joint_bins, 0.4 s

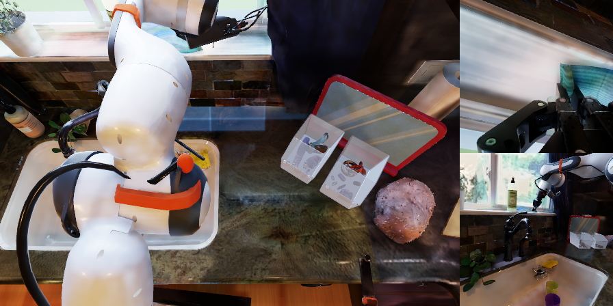R joints -4 42 6 -54 8 115 -33, 836 28 296, 33 19 -93, -50 87 0, 9. Camera 165 -171 850, 47 7 -88, 13 -99 -1

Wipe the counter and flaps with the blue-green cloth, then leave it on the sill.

133 87 114 82 124 127 176 0
